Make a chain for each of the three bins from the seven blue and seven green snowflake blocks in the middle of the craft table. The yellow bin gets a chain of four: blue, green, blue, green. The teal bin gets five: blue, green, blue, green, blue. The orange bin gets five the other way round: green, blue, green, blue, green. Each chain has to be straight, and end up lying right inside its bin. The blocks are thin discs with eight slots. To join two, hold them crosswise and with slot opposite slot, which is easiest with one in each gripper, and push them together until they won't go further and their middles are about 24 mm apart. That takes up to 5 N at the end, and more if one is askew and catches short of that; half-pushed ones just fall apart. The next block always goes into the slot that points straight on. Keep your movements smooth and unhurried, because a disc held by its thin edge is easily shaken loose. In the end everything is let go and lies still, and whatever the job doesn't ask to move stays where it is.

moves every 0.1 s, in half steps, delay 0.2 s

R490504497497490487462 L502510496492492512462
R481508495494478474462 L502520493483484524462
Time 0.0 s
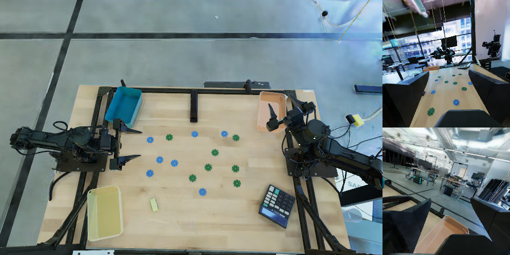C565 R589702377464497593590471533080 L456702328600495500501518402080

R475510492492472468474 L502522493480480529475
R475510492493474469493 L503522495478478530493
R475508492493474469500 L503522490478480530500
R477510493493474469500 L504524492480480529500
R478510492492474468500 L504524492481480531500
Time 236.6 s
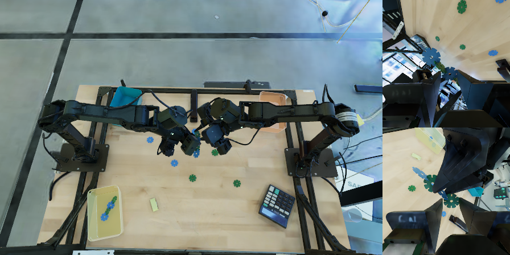C565 R507704338428570504454449572032 L507704332571571499453549573031

R500500487
R500500490
R499500493
R499502493
R498500491
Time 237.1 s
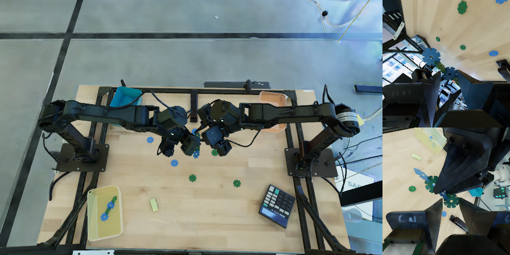C565 R507704337428570505454448572031 L507704331571571498453549573031

R499502493
R499500493
R499502493
R499500493
R499500493
R499500493 L501500494501498502514
R499500493 L500500487501498502512
R501500494 L495498491500500500507
L491494495
L472474497
L455458498
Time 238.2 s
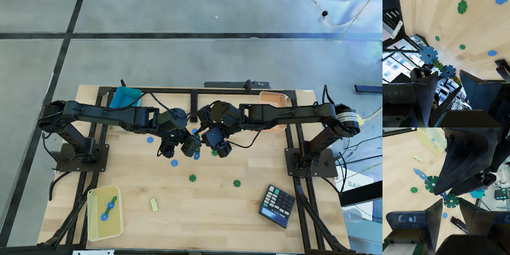C565 R506704335428570503453449572032 L507703331571571500452548573043

L442444498
L435440498
L430436499
L429436498
L458462498
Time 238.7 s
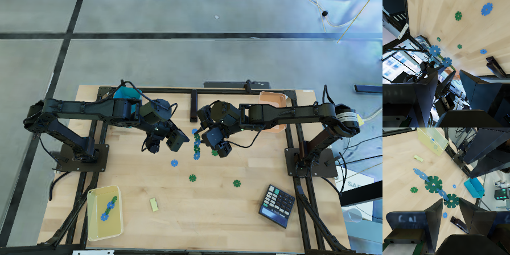C565 R506704335428570503453449572032 L493689332571571500452548573043

L486486498
L502502496
L500502497
L500504497
L500502497
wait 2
R500500500468530502500 L500500500470472501500
R498500501434562504500 L500500500440442502500
R500502500416578503500 L499502498423428503500
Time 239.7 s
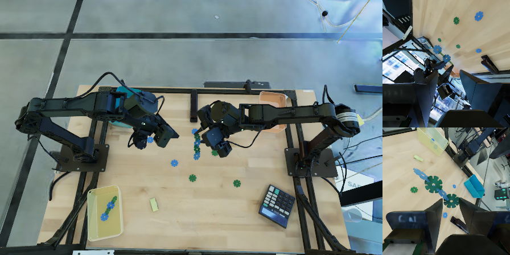C565 R506704335428569503457453577031 L488684332571571500449552569043

R500500500417576502500 L499500498426430503500
R500500500420574502500 L500500500426430503500
R499502498418576504500 L502498499426430503500
R499502498418578504500 L500500500424430502500
R502502499418578504500 L500500500426430503500
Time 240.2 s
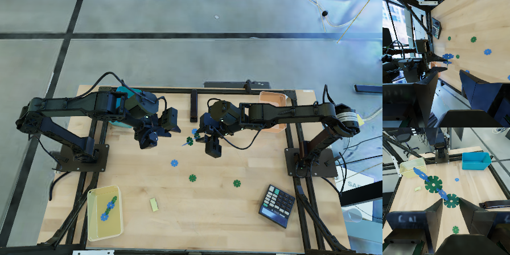C565 R506703336428570504524520595031 L488684331570572500429569483043

R502502499417576502500 L499500498426430503500
R500504500417576502500 L500500497424430502500
R498500501418576504500 L502502499424430502500
R499502498418576504500 L500498500426430503500
R502502499418576504500 L500498500426430503500
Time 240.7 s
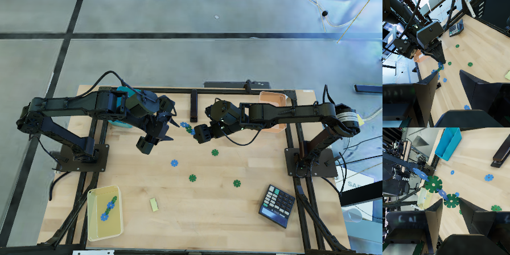C565 R506703338430571504569567527031 L488684331570572498464532412043

R502502499418576504500 L500498500424430502500
R500500500417576502500 L500500500424430502500
R500500500417576502500 L499500498426430503500
R500502500452546500500 L499500498456458502500
R500502500484516500500 L500500500487486500500
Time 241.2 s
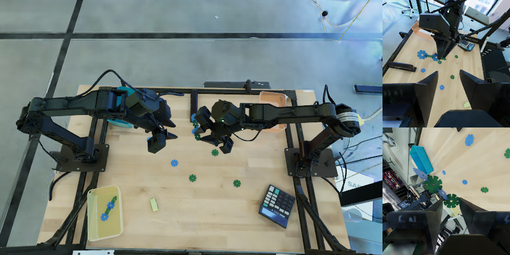C565 R507704338430572503553554435031 L488684332570571497526471408043

hold
hold
hold
hold
R509506495
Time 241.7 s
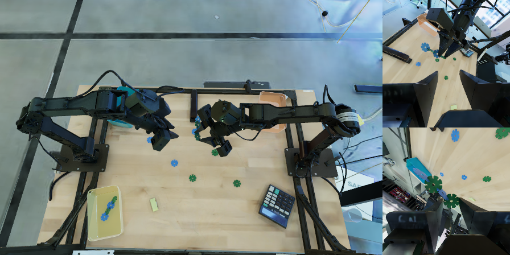C565 R507704337430572503548550428031 L488684332570571497531465412043

R532520482
R557536472
R571546467
R567546472
R548532480
R521514491
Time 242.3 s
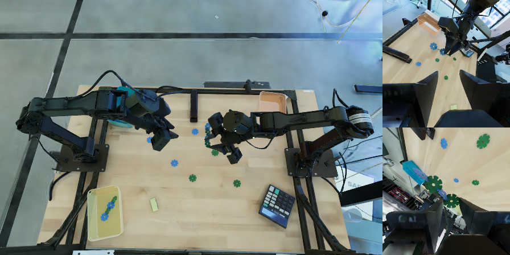C565 R520712331431572503549550428031 L488684332570571497531465412043

R504502499
hold
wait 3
L504516499499500506500
L517558496499502518500
L529614492500502536500
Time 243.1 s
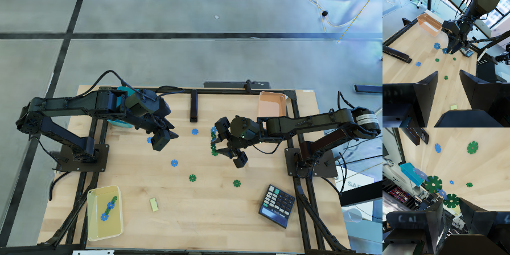C565 R523714330430572503548550428031 L488685332570571497531466412043

L528666488504502553500
L514698486504504563500
L493708485507506566500
L473702486508506565500
L459676487508506558500
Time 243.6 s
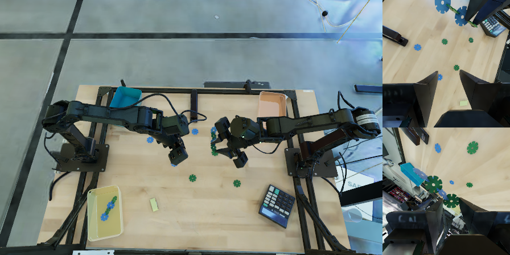C565 R523714330430572503548550428031 L492726329532595497540484410043

L455634492506504546500
L468580495505502529500
L486532498502502512500
L497508500
hold
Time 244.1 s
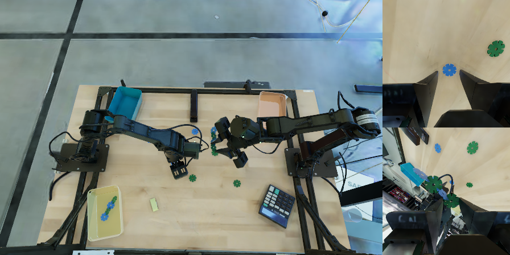C565 R523714330430572503548550428031 L483754326499600502539503408043

hold
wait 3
L500504497
L502512499
L502518499
L500516500
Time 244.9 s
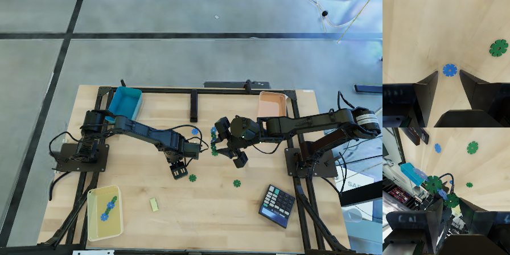C565 R523714330430572503548550428031 L483755327499600502539502408043

L499516498
L499518498
L500516500
L498510501
L497508500
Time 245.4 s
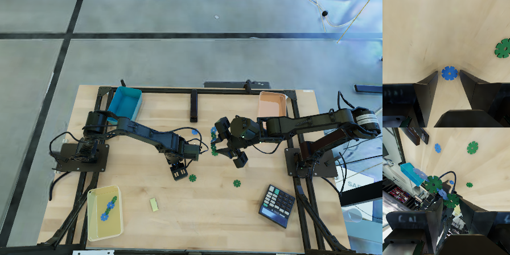C565 R523714330430572503548550428031 L483758326500600502539502408042

L497506500501500502489
L496504501501500502489
L496504501501500502493
L495506504
L495506504
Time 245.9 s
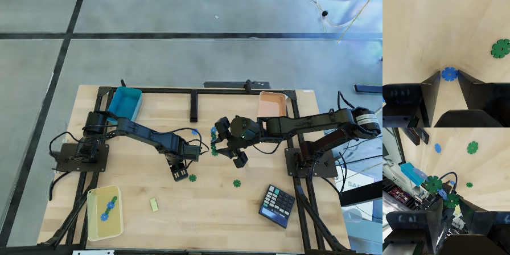C565 R523714330430572503548550428031 L484758326501600501538501408033

L495506504
L495502504500498503494
L495500504500498503494
L497502502501500502495
hold
hold
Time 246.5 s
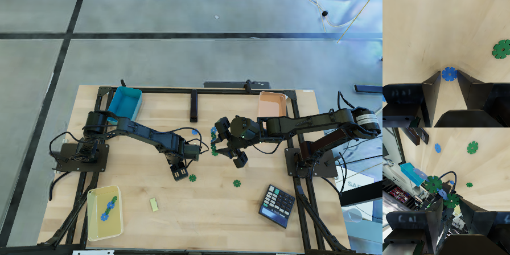C565 R523714330430572503548550428031 L484758326500600501539501408031

L497502502501500502506
hold
hold
hold
L500500500
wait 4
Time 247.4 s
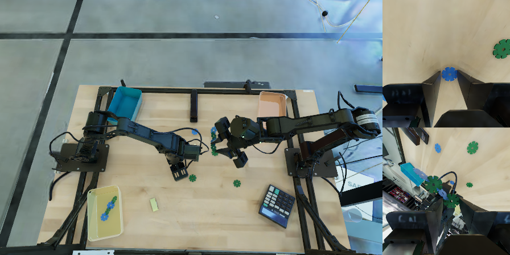C565 R523714330430572503548550428031 L483758326500600502539502408031

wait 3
L500492500
L500486500
L512478496496494485500
L524470491493490472500
L540454486493486465500
L551440480491486466500
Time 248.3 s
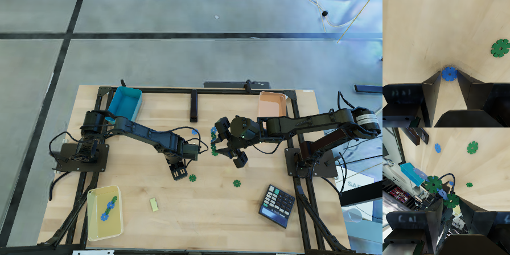C565 R523714330430572503548550428031 L485755326507600501542498409031

L558432477491488466500
L562428478491488466500
L565424479491486466500
L565424482492486468500
L564426484491486466500
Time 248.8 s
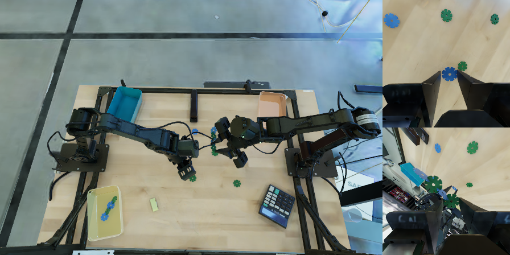C565 R523714330430572503548550428031 L499740321535594496549479415031

L564426487493488465500
L565424492491486466500
L565422494491486466500
L557430495491486466500
L550438498494488467500
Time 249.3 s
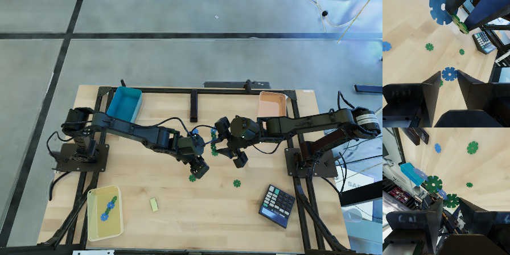C565 R523714330430572503548550428031 L515723318560580497550459424031

L537454498497492480500
L526466500498498491500
L512482503
L503492507
L501496504
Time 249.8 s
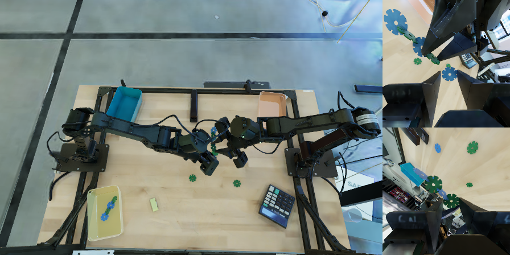C565 R523714330430572503548550428031 L524713318571570499548450428031

L501498504
L502494506
L501494504
L501494502
L500494500
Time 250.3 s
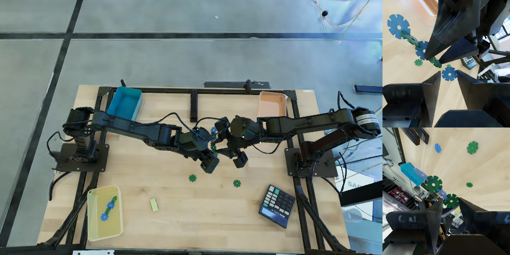C565 R523714330430572503548550428031 L524714320571571499548450428031

L502494499
L502494499
L502494499
L502496499
hold
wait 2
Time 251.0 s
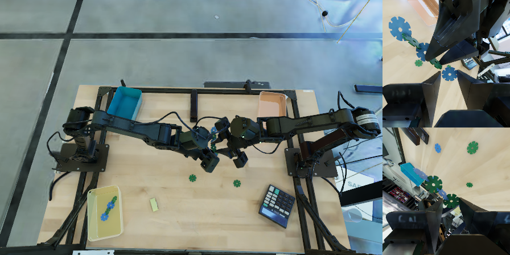C565 R523714330430572503548550428031 L524713320571570498548450428031

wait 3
L498500504
L498500504
L498500507
L499500508
L499498508
L501500507
L499500506
L499500506
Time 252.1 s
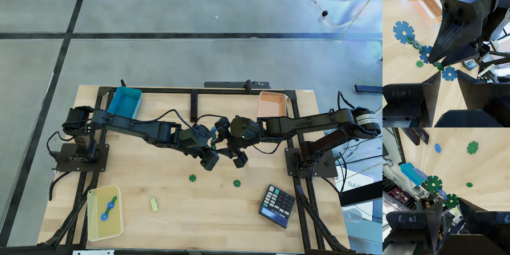C565 R523714330430572503548550428031 L524713322571570498548450428031

L500502510
L500500510
L501500507
L500502510
L502500512
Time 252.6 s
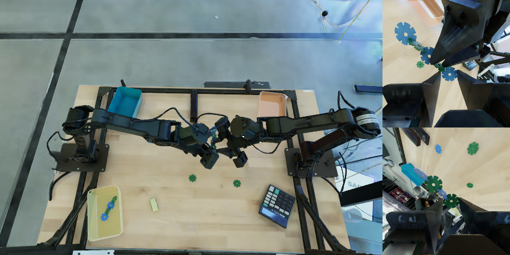C565 R523714330430572503548550428031 L524713323571570497547450428031

L500500510
L500500510
L501500514
L501500514
L500500513
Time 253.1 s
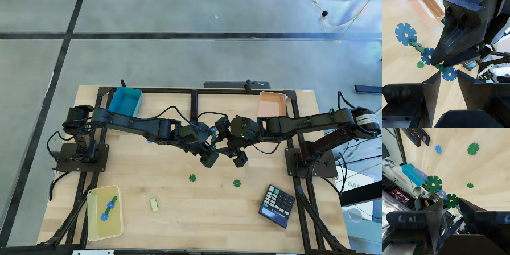C565 R523714331430572504548550428031 L524713324571570496546449427031

L501500507
L501500507
L501500507
L501500507
L501500504
L501500504
L501500504
L501500504
L501500504
L499500506
L501500504
L502500506
R499500506498498501514 L499498506
R500500513500500500511 L501500504
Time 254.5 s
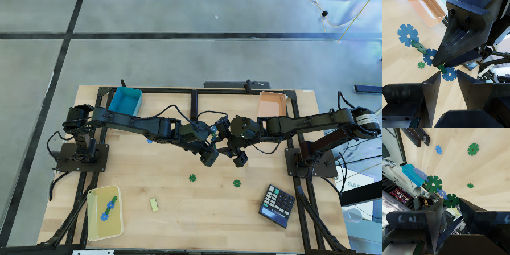C565 R523714331431572504548550428031 L524713325571570496547449427031

R505496509500500500506 L501502504
R509492505
R525480503
R535468503
R545458502
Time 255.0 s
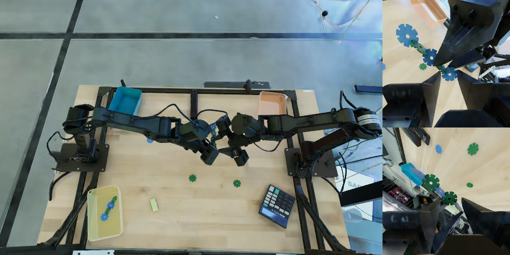C565 R525712331430571502548549428042 L524713326571570498548450428031

R551452503
R534470504534468498500
R512490503569436496500
R500500503587420497500
R500500503586420498500
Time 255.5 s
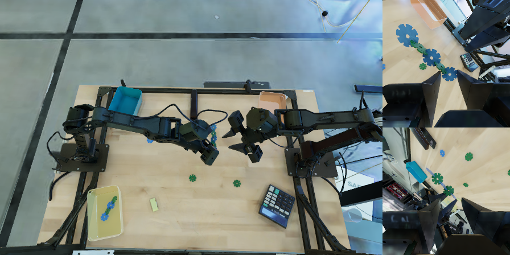C565 R533703331430571502562562452042 L524713326571570498548450428031

R500500503584422497500
R500502503587422497500
R500502503587422497500
R501502504586422495500
R501500504584420497500
